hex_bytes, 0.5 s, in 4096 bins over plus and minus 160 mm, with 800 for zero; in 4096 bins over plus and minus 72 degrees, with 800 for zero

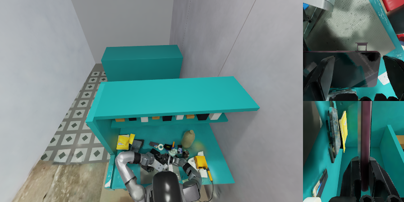R 35 1030 339, -94 1 33, -2 -100 0, 9. L 0 991 244, 11 99 -10, -54 -2 -84, 64. Camera 1131, 0 74 67, 100 1 0

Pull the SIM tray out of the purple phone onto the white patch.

800800800800800800FFF85983A8F980F7EE817A05
